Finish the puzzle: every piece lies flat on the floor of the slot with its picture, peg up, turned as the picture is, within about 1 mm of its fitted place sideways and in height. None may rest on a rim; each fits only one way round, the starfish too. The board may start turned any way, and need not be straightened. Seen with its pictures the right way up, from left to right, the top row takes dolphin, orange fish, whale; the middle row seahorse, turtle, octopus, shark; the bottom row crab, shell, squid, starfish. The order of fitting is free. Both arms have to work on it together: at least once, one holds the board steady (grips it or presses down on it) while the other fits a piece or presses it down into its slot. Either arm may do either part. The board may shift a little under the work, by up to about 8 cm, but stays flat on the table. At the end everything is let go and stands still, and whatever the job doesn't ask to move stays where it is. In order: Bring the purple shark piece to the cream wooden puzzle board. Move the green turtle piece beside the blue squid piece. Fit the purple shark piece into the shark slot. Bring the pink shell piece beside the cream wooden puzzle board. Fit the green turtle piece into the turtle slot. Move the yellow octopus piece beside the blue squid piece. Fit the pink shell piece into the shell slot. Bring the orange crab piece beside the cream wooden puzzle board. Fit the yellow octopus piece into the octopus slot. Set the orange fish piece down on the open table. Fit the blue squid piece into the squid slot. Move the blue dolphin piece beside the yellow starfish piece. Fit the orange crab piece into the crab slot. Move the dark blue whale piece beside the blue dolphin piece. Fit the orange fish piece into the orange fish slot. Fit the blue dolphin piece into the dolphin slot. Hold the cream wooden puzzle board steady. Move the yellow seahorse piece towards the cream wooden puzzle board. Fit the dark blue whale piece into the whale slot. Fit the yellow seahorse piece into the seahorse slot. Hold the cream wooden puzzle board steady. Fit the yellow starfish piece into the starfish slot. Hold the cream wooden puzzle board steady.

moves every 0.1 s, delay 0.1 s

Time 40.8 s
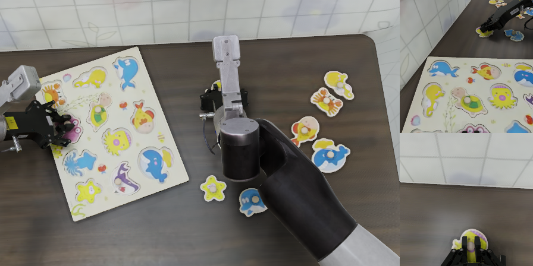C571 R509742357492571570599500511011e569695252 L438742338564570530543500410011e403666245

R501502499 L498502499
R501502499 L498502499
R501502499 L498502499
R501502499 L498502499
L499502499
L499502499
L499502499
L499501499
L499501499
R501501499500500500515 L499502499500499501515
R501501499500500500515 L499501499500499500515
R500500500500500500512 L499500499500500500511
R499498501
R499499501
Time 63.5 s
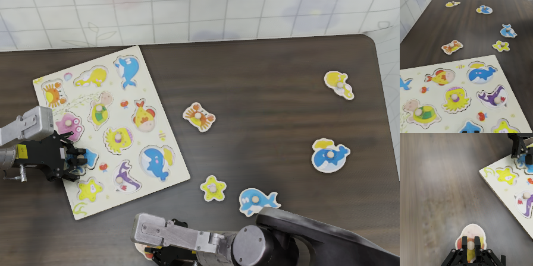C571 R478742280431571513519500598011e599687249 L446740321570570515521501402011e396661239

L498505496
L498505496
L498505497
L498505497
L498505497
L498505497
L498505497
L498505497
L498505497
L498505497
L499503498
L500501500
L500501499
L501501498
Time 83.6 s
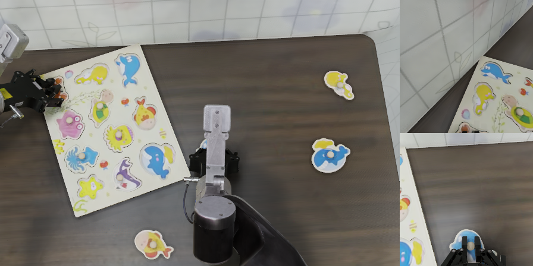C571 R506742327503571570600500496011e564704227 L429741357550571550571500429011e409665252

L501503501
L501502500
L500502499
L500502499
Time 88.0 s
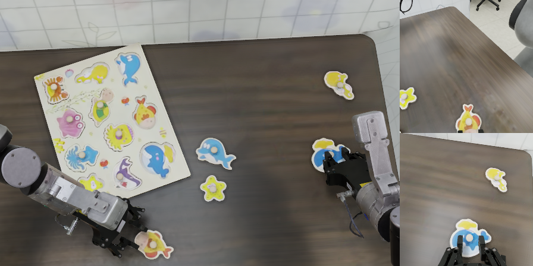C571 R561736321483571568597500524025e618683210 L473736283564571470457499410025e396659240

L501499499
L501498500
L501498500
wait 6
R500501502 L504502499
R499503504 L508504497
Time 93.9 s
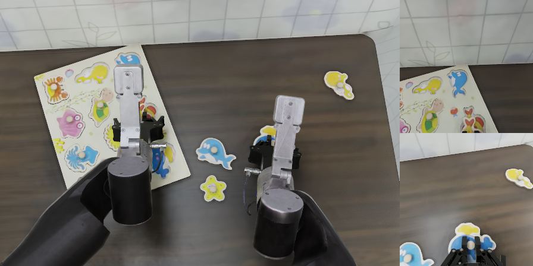C571 R532736328511571569599500484011e571705218 L472736341491571570599501513011e422687239

R494502502 L501501514500488499490
R495505501500502500490 L503502510501492499490e522506504
R498506501 L500503506501495499490e516506499
R499506500 L502506502500497498490
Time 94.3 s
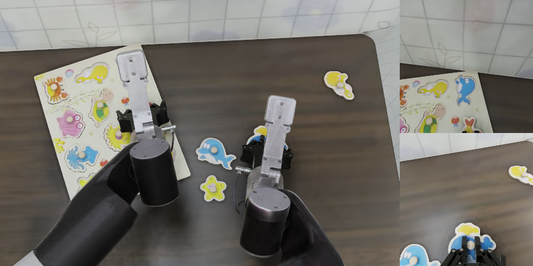C571 R530737328513571569598500482011e568705219 L472737345482571568597501525011e431690242

R500505500 L500505502
R501505500 L501502502
R501503500 L501500501
L502499501
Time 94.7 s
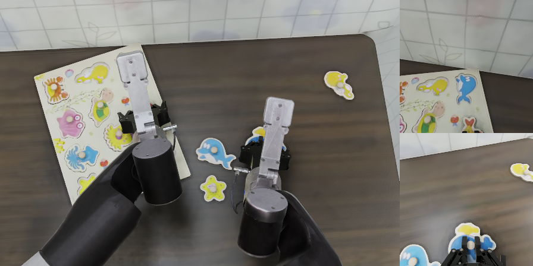C571 R530739328513571569598500481011e568705219 L471739346481571568596500527011e433690241

L502499501
L502499501
L501498501
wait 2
R500501500 L501500500
R500502500
R500503500 L501502500
R500503500 L501504500
R500504500 L500505499
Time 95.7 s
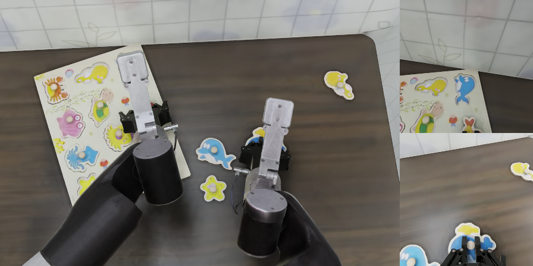C571 R530740328514571569598500481011e568705219 L472739346481571568596499527011e433691241

R500505500 L500505499
R500504499 L500506499
R500504499 L500505499e505504495
R499504500 L500505499e506505495
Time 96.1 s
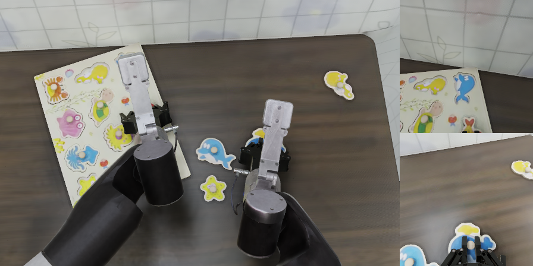C571 R530741328514571569598500481011e569705219 L472740346481571568596499527011e434691241

R500504500 L500506499
L499504499
hold
hold
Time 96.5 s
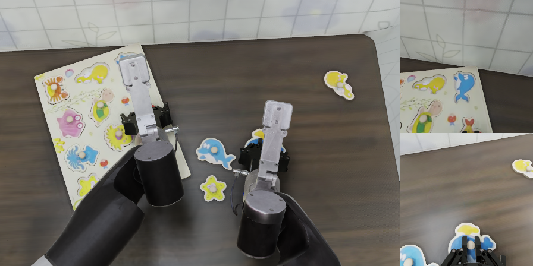C571 R530742328513571569598500481011e569705219 L472741346481571568596499527011e435692240

hold
R500501499500500500515 L499501499499500500515
R500501499500500500515 L500501499499500500515
R500501500500500500512 L500501500500500500511
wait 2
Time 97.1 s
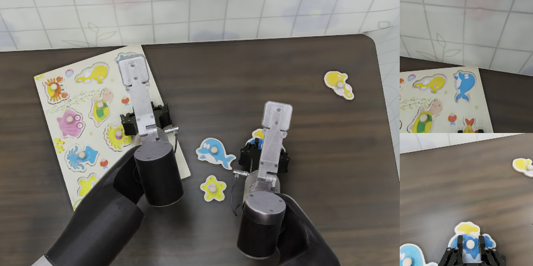C571 R530743328513571569598500481024e569705219 L472742346481571568596499527024e435692240

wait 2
R500494500 L500495500
R500489500 L500489500
R504484502500498500500 L502484498
R508482504500496501500 L505482497500501500500
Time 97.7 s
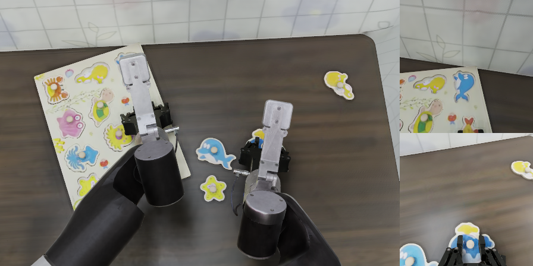C571 R530740328513571569598499482025e570704219 L473740345482571568596500527024e435692240

R520484510500492500500 L513487491500502500500
R529488514500489500500 L519490486501502500500e511509489
R543490518501486499500 L529496478500504500500e516512483
R548491520501482499500 L534500473499504499500
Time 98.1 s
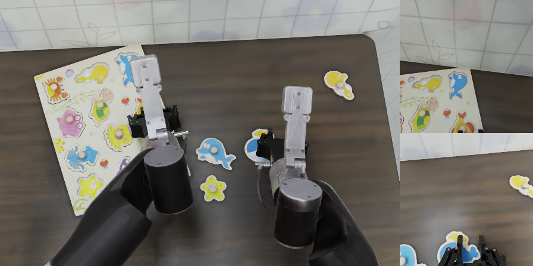C571 R539735333498572570600502501025e584701222 L480735340483571569597501523024e438694237

R548492519501484498500 L534500473500504499500
R544493517501487497500 L535500474500505499500
R531496512501491498500 L534500473500505499500
R523496509501494498500 L534500473500504500500e521510481
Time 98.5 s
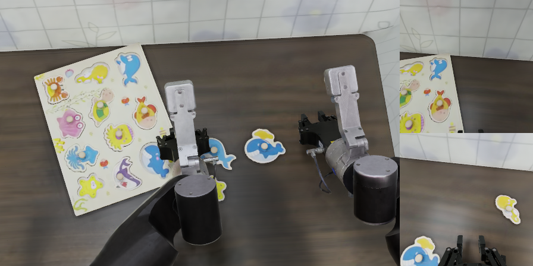C571 R554732339485571569598501521025e604693226 L494735329488571570599500517024e444697232

R512498505500496499500 L530501476500504500500e522509480
R509498504 L528503478499503498500
R503499502 L519502486
Re506495502 L513501490500501500500
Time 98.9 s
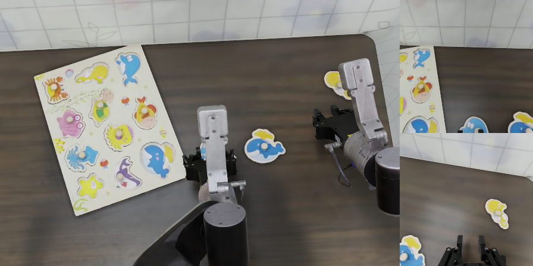C571 R557732341483571568597500525025e609689227 L505735321492571570599500512024e450700227

Re506495502 L507502494
R502499500 L504502496e506502492
Le504502493
hold
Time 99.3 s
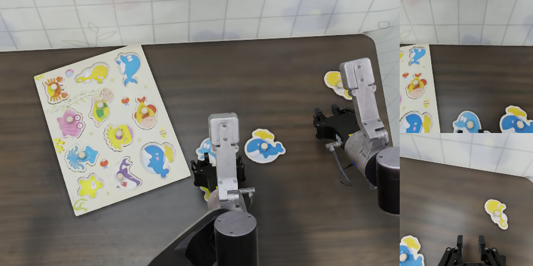C571 R558732341483571568597500525025e610688228 L507736320491571570599500512024e452700225

hold
hold
R500500500500500500481 L499502505
R500500500500500500481 L499504508
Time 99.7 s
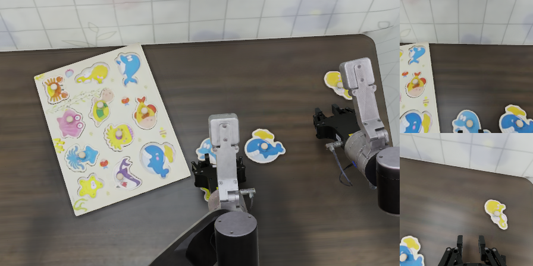C571 R558732341483571568597500525021e610688228 L507736320491571570599500512024e452700225

R500500500500500500489 L499505513
L499507515
L499508513
L499509510
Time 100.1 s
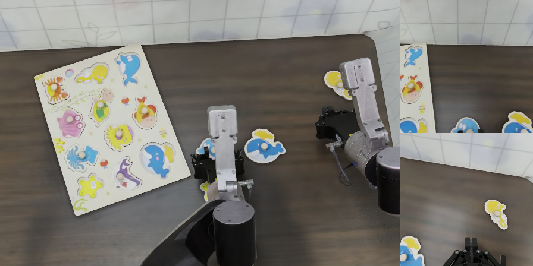C571 R558732341483571568597500525002e610688228 L506740325492571570599500512024e452699228

L499507507
L499505504
Re505496502 L500502502
Re505495502
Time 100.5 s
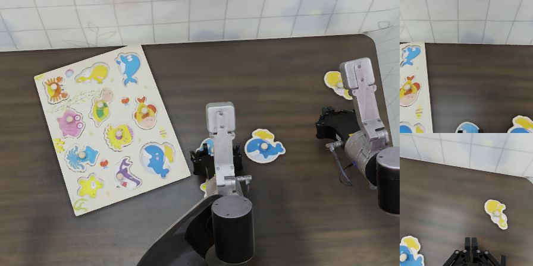C571 R557732340483571568597500524002e611688228 L506742327491571570599500512024e453699229

L501499501501501500481
L500499501501501500481
L498500501500500500490
L500500501500500500495
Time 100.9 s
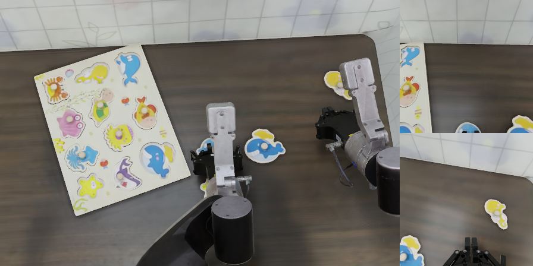C571 R558732341483571568597500525002e611687228 L506742327492571570599500512011e452699229

L500500500500500500495
L500500500500500500495
hold
hold
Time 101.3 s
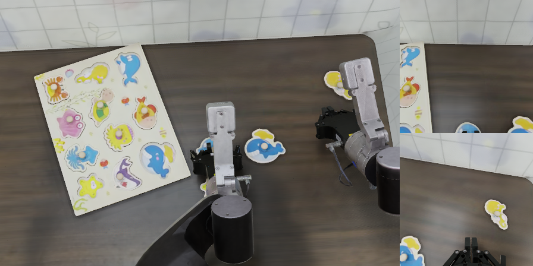C571 R557732341483571568597500525002e612687229 L506742327492571570599500512011e452699229

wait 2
L500495500
L500489500
R495501498500499500496 L498484503500502499490
R490501497 L496482506500503499490
R476500493499498500500 L486486514501506500490
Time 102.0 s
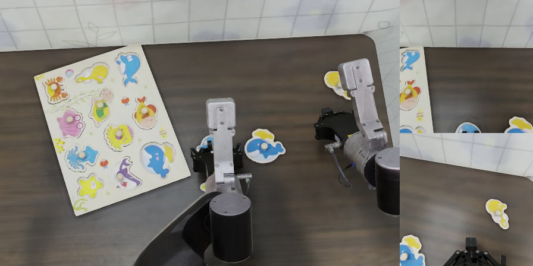C571 R557732340483571568597500525000e611688229 L506738327494571570600500509011e451699230

R464501489499497500500 L481491519501510500490
R451501485499496501500 L471496526500513501490
R444501483498496500500 L468497530500516501490
R440500482498495501500 L464497533501516501490
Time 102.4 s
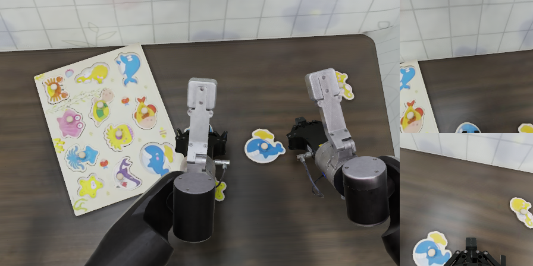C571 R539734334481573565596499529000e602693230 L498735336510571569599498488011e437694235

R439500483498495501500 L463499533501515501490e460478516
R441501482498495500500 L463500532501515502490e464475517
R440501482499495501500 L463499532501515502490
R441501482498496500500 L462498532501516502490
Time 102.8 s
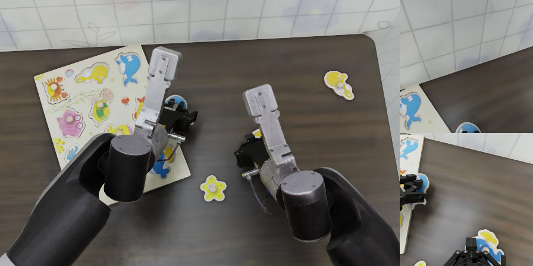C571 R516734326477575563594499535000e588699232 L485735348527571565593498463011e422684242

R441502482498496500500e465507511 L463498533501516502490
R446501484499496501500e472503512 L462499533501515502490
R456502487499496500500 L464499532501515502490
R467504491499497500500 L467499529500513502490
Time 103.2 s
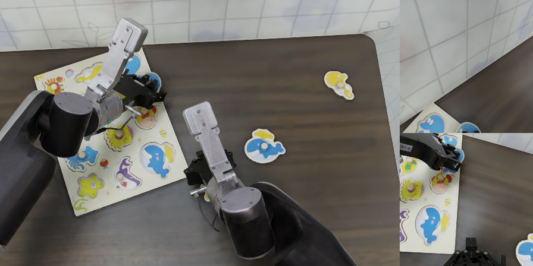C571 R498736320475576560592499539000e577701234 L474735358541570558582498443011e415673251

R477507494 L472499526500511501490
R488509497 L482501519501508501490
R493510497499499500500e505497510 L487505513501505501490
R496509499e508496511 L494507506
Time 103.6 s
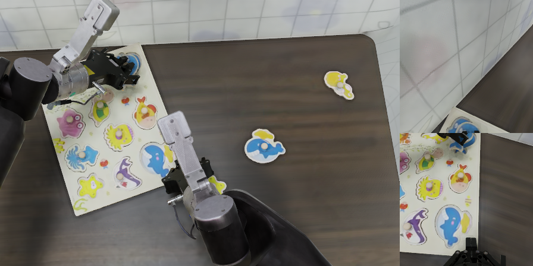C571 R489739317474577558591500541000e572702236 L464736367549570552573500431011e417665259

R501507502 L496507504
R500507500 L499506501
R500506500 L500504501
R500505500 L501502500
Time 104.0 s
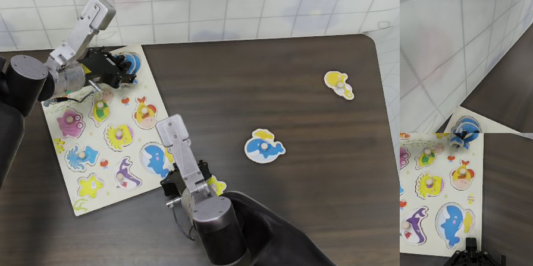C571 R489742317474577558591500541000e574701238 L463738368549570551572500431011e420665261

R500504500
R500504500
R500505499
R501505499e504498504
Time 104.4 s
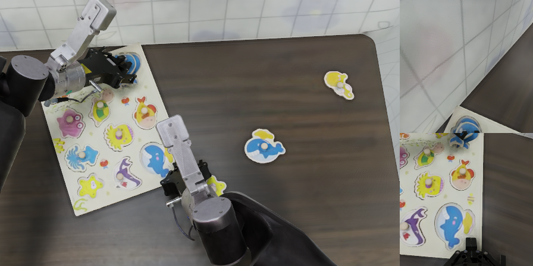C571 R489743318474576559591500541000e575700238 L463738368549570551572500431011e421665261

R501505498e504498503
R501505498
R501505498
R501505498
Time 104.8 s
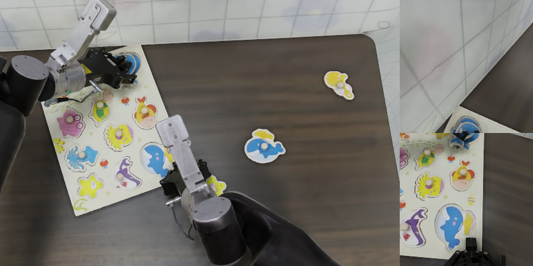C571 R489743318473576559591500541000e575700239 L463738368549570551572500431011e421665261

R501505498
R502505498
R502505497
R501505497
R501505498
R502505497
R502505497
R501505497
R501505497 L501501501
R502505497 L502501502
R502505497 L502500504
R501505497 L503499505
R501505497 L504500505
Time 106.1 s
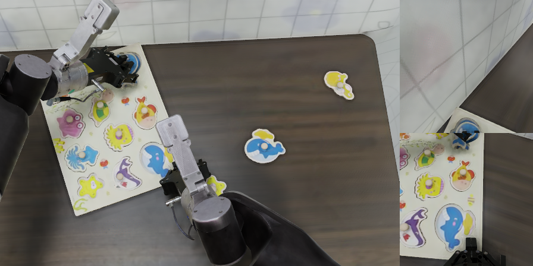C571 R489743318473576559591500541000e575700239 L464739369549571551572500431011e422665262

R502505497 L503501504
R502505497 L502502503
R501505497 L501502502
R501505497 L500503501
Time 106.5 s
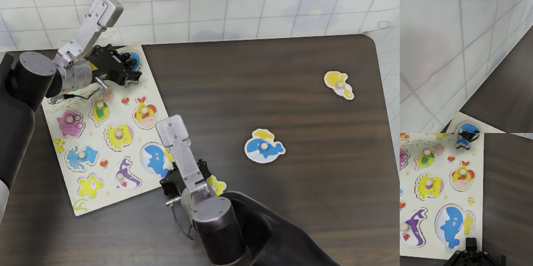C571 R489743318473576559591500541000e575700239 L465740370549571551572500431011e425665263

R502505497 L499503501
R502505497 L499503500
R501505497 L499503500
R501505497 L499504500
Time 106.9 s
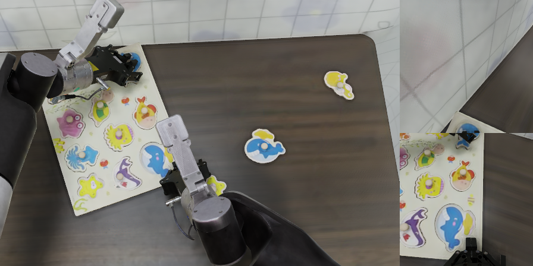C571 R489743318473576559591500541000e575700239 L466741371549570551572500430011e426665264

R502505497 L499505499
R501504497 L498505499
R501504497 L498504498
R501504497 L499502499
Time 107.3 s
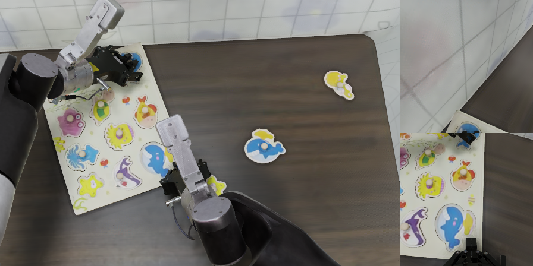C571 R489743318473576559591500541000e575700239 L466741371549570551572500430011e427665264

R501504497 L498502499
R501504497 L498502499
R501504497 L498502499
R501504497 L498502499
R501504498 L498502499
R501504498 L498502499
R501504497 L499501499
R501504497
R501504497
R501504497
R501504497
R501504498 L499501500499500500515
R501504497 L499501500499500500515
R501504497 L500500500500500500511
R501504498
